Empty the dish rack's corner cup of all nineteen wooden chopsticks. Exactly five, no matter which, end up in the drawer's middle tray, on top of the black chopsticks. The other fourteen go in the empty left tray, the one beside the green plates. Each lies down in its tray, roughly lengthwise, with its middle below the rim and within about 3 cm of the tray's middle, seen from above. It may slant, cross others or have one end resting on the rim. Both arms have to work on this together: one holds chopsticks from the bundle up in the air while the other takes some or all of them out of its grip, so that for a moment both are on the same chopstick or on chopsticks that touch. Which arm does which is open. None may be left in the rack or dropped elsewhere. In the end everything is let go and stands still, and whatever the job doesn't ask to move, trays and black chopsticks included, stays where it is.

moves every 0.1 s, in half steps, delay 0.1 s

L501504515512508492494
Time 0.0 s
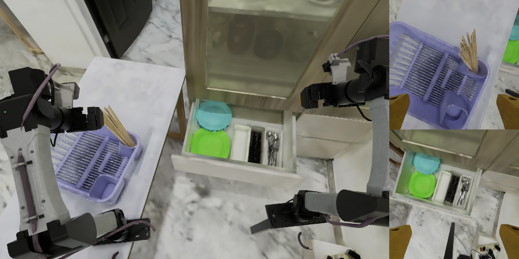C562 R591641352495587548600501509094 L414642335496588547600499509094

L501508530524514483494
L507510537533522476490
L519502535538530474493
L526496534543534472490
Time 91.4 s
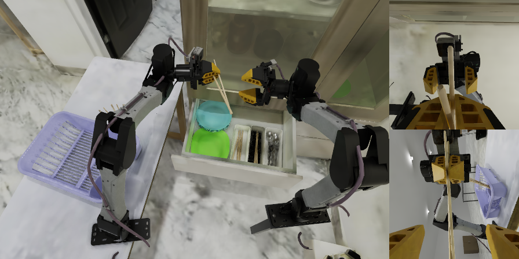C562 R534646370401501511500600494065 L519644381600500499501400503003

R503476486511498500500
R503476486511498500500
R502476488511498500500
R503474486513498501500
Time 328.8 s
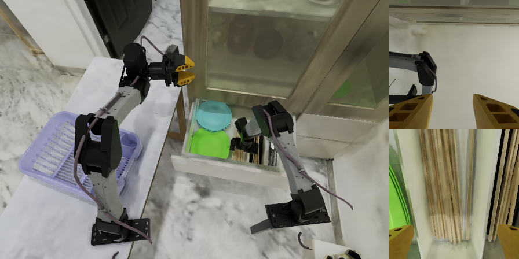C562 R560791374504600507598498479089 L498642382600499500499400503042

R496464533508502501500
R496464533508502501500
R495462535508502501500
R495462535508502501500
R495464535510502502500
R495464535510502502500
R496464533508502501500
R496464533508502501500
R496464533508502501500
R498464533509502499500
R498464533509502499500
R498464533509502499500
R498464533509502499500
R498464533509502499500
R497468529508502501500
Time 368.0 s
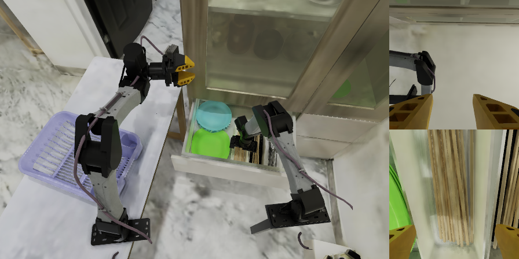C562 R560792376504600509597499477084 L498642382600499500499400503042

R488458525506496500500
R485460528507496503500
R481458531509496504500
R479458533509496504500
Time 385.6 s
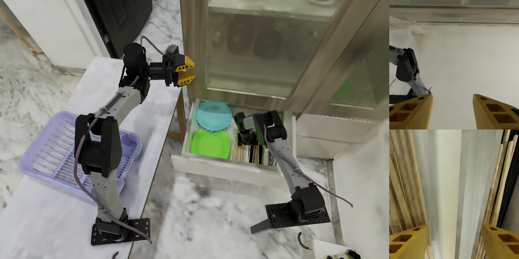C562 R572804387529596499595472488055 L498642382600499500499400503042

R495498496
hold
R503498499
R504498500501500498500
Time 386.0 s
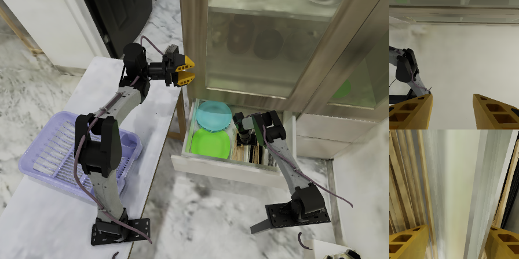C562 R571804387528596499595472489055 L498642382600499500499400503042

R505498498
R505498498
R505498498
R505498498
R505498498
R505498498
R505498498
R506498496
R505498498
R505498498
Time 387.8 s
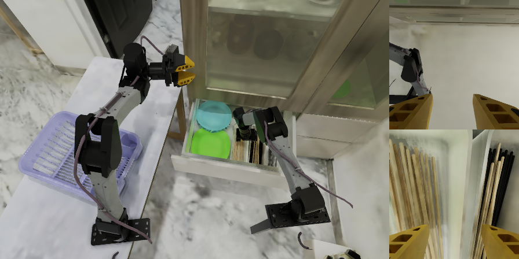C562 R570795391526596503596474487055 L498642382600499500499400503042

R505440510
R483444500511504511515
R463448496514506520515
R453452495514508525507
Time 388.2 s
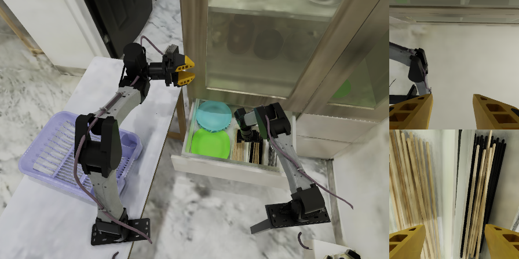C562 R569792386523597503597478487069 L498642382600499500499400503042

R459456506512508518500
R466460506511510517516
R468462511513510516516
R470460512513510516507
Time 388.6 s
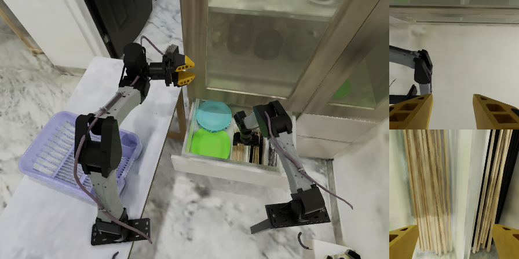C562 R564791381514599505598487485085 L498642382600499500499400503042

R471460514513510516500
R473460520512510513500
R477462521511510511500
R476462523511508511500
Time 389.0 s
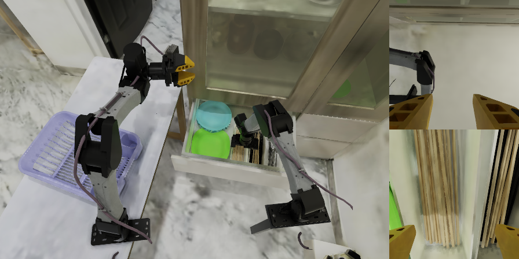C562 R561791378508600506598493482085 L498642382600499500499400503042

R476462523513508511500
R478462524513508510500
R483462528510506506500
R486462531509506504500
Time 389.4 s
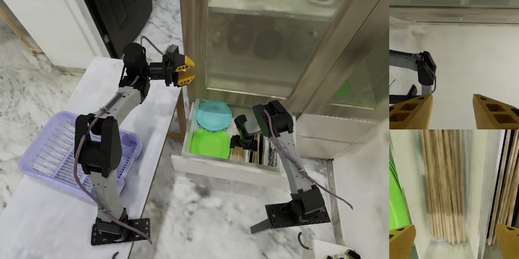C562 R559791376504600507598497481085 L498642382600499500499400503042

R489464534510506502500
R491464535510506502500
R491464535510504502500
R491464535510504502500
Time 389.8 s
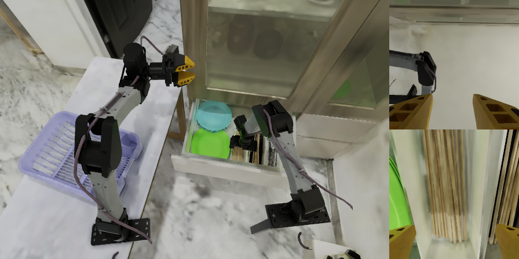C562 R559791376503600507598498480085 L498642382600499500499400503042

R491464535510504502500
R493464536510504502500
R493464536510504502500
R493464536510504502500
R493464536510504502500
R493464536510504502500
R495468530510504502500
R497480518506504500500
R503494503
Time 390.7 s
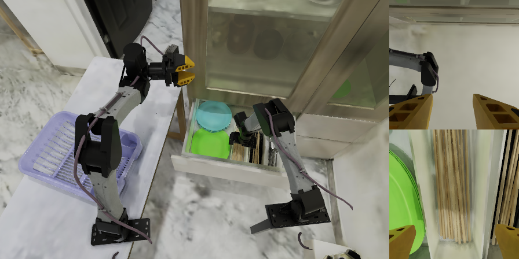C562 R557786381502599512598501479085 L498642382600499500499400503042

R504504495
R504504495
R503502497
R503502497
R503502499
R503502499
hold
R504502500
R504502500
R503502499
R479502515498498512500
R454502531494494528500
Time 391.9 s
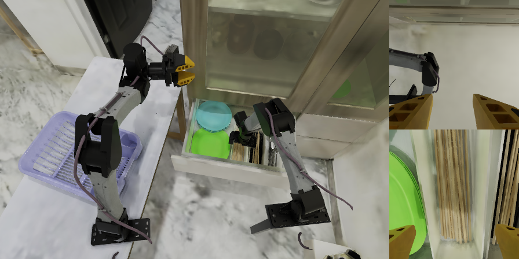C562 R557786380502599511598501478085 L498642382600499500499400503042

R432502549491492539500
R421510553491490546500
R433542528487490540500
R448566508485490533500
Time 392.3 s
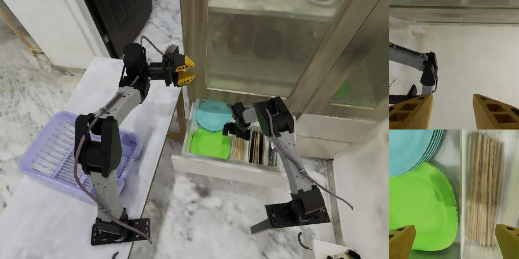C562 R544782392481598510596520481085 L498642382600499500499400503042

R469582492488494521500
R483580489490496513500
R494564487493496506500
R498558489495498502500
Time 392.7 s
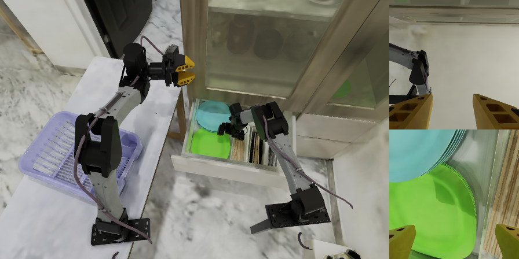C562 R540790393472596506594528482085 L498642382600499500499400503042

R501554492
R502554490
R502554484494498500500
R504552480494498500500
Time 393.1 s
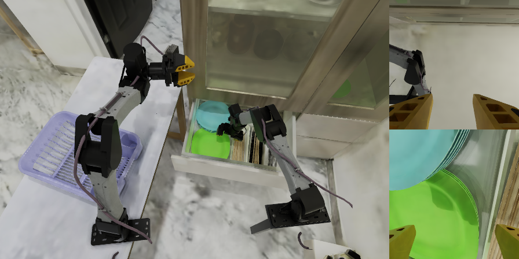C562 R539793395472596507594529482085 L498642382600499500499400503042

R502548479494498500500
R501548481494498500500
R501550481494498500500
R499548480494498500500
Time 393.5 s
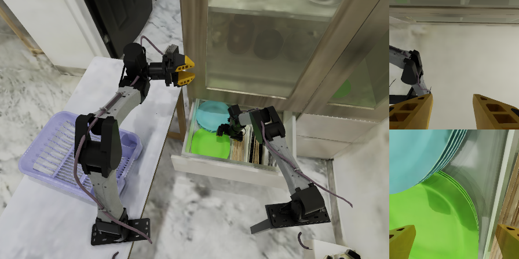C562 R539796395472596506594529482085 L498642382600499500499400503042

R500544477494498500500
R502538477494498500500
R502534479
R502534479
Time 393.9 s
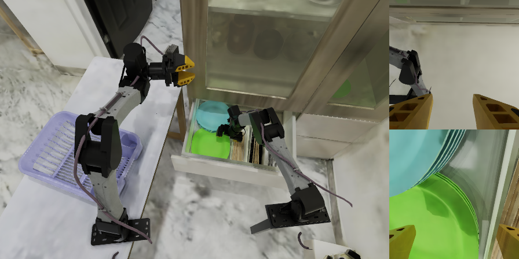C562 R539797395472596506594529482085 L498642382600499500499400503042

R502536479
R502536479
R502536477
R502534477
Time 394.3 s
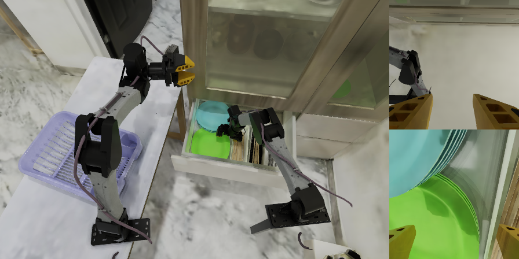C562 R539797395472596506594529482085 L498642382600499500499400503042

R502536477
R502534477
R502534477
R502536477
R502536477
R502534477
R502534477
R502534477
R502536477
R502534477
R502530477
R500524483
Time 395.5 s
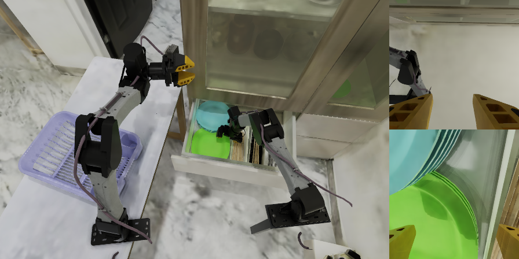C562 R539798394472596505594528482085 L498642382600499500499400503042

R499522485
R501522486
R501520486
R501520486
R501522486
R501528486
R499532487
R499532485
R500532483
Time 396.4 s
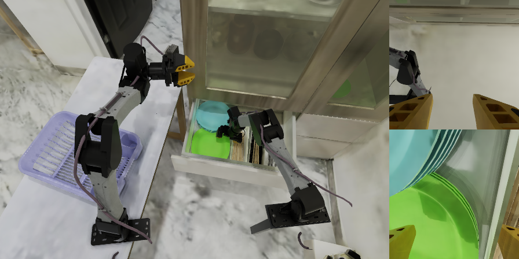C562 R539800395472596505594529482085 L498642382600499500499400503042

R499532485
R501532487
R501530486
R502528484
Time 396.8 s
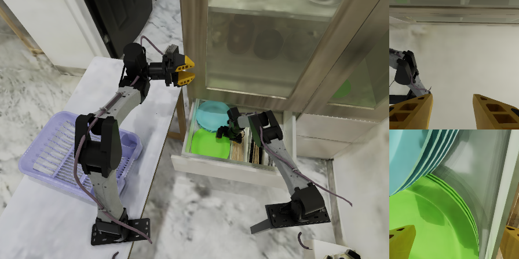C562 R539801395472596505594528482085 L498642382600499500499400503042

R502524484
R501522486
R501520486
R501520486
R501520486
R501520486
R501520486
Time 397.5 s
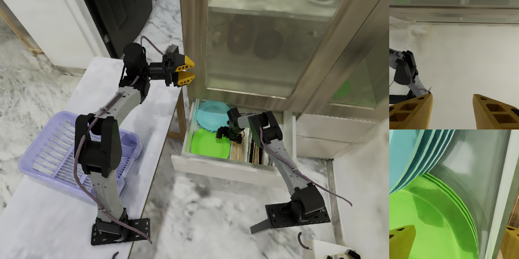C562 R539802394472596505594528482085 L498642382600499500499400503042

R501518487
R499512491
R499506497
R498504499
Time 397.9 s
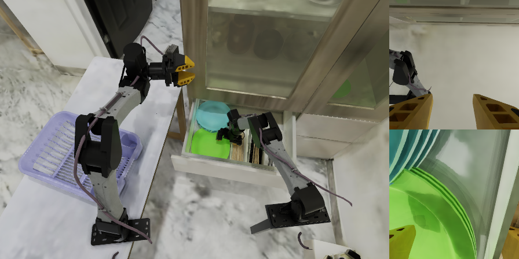C562 R539804393472596504594528482085 L498642382600499500499400503042

R499506497
R500506496
R500506496
R500506496
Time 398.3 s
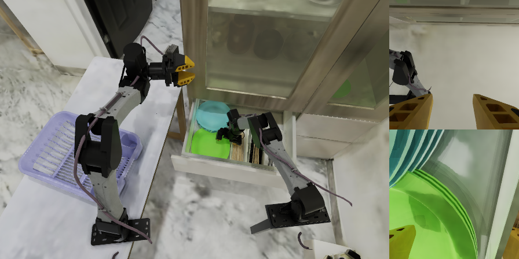C562 R539804393472596504594528482085 L498642382600499500499400503042

R501504496
R501504496
R501504496
R501504496
R501504496
R501504496
R501504496
R501504496
R501504498
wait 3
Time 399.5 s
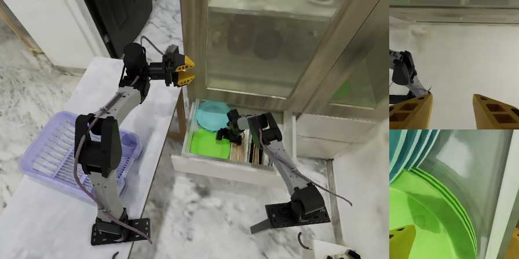C562 R539804393472596503594528482085 L498642382600499500499400503042

R501500498
R501500496
R503500493498500499500
R504500491496500499500
R504500489
R504500489494500498500
R504500489
R503500493
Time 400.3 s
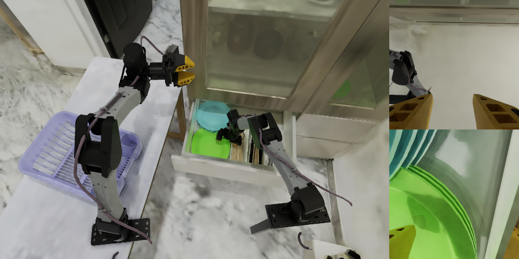C562 R539804391473596501594527481085 L498642382600499500499400503042

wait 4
R494474521506500502500
R488450542512500502500
R483438554514500503500
R480426563518500505500
R481428561518500505500
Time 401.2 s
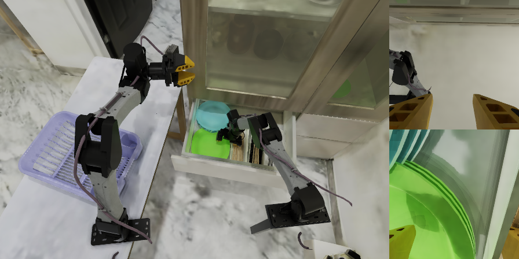C562 R539803392472596502594527481085 L498642382600499500499400503042

R483434556516500504500
R489456534509500504500
R495474519506500502500
R497482514504500501500
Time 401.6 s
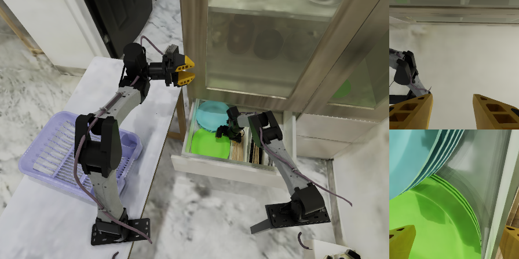C562 R538800395472596504594529482085 L498642382600499500499400503042

R496486509
R498490506502500501500
R499492504
R499496502
R501500496500500500500
R503504493
R503506493
R503506493
R503504493
R503504493
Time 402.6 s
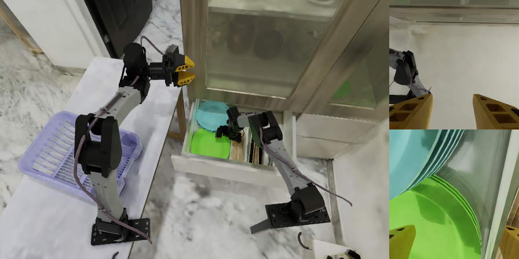C562 R538800395472596505594529482085 L498642382600499500499400503042

R503504493
R503504493
R503504493
R502502494
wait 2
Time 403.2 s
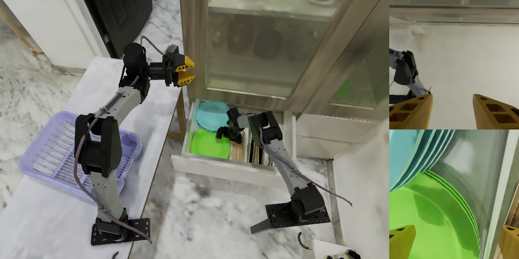C562 R538802394472596504594528482085 L498642382600499500499400503042

R499496502
R499496504
R499494504
R498492506
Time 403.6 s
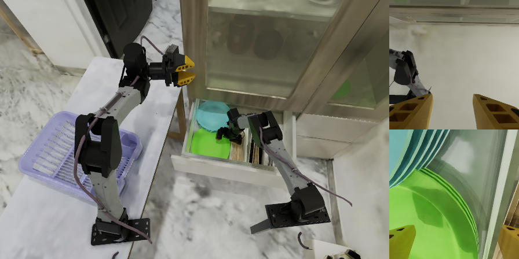C562 R539802393472596504594528482085 L498642382600499500499400503042

R498494506
R498492506
R497492507
R497492507
R499492508
R496492509
R497492507
R496492509
R497492507
R497492507
R497492507
R499492508
R497474514
R497458518504500501500
R500440522
R499420536509502504500
R499402547513502505500
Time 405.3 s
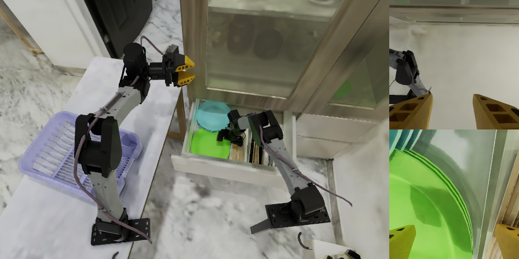C562 R540800389473596500594527481085 L498642382600499500499400503042

R500398545516504504500
R523414518514504492500
R546434492511506478500
R546458492509506478500
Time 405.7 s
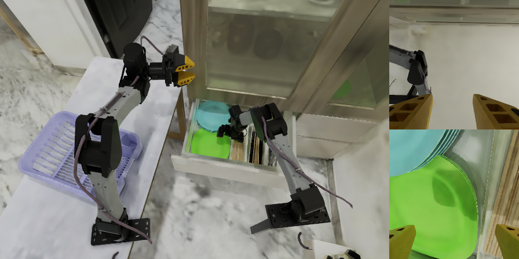C562 R541789389474596504595526482085 L498642382600499500499400503042

R550466494508506473500
R551464496511506472500
R550458498513506473500
R535458516514506480500
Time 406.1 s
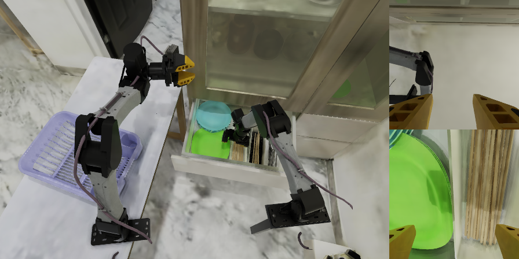C562 R549788382486599504597514481085 L498642382600499500499400503042

R529460520514504482505
R526464516511504483505
R525464512510504485500
R520466514511504487500
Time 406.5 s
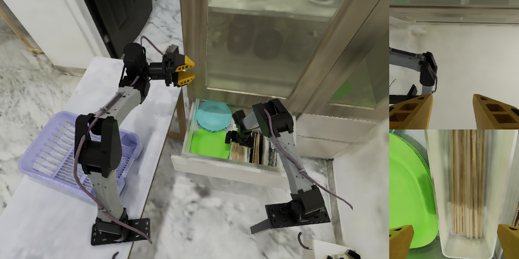C562 R553787380494600506598507480089 L498642382600499500499400503042

R517466517511504487500
R514466518511504487500
R514466520511504489500
R512466520511504489500
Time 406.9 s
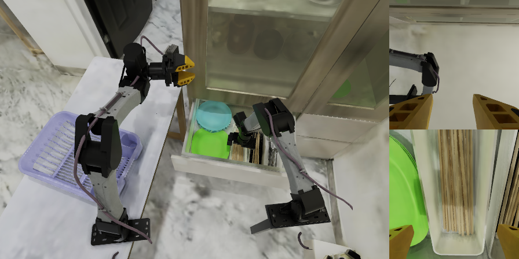C562 R556786378499600507598502480089 L498642382600499500499400503042

R508466523510504491500
R505468526511504494500
R502470529510504495500
R500472528510504497500
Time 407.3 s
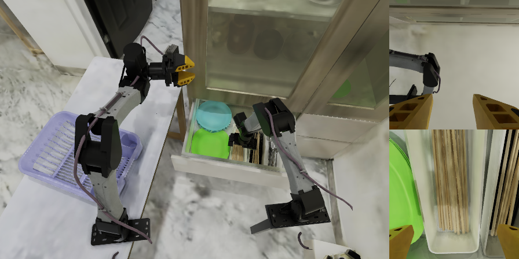C562 R557785377502600507598500480089 L498642382600499500499400503042

R498472527510504497500
R498472527510504497500
R498472527510504497500
R498472527510504497500
R498472527508504497500
R499476525507502498500
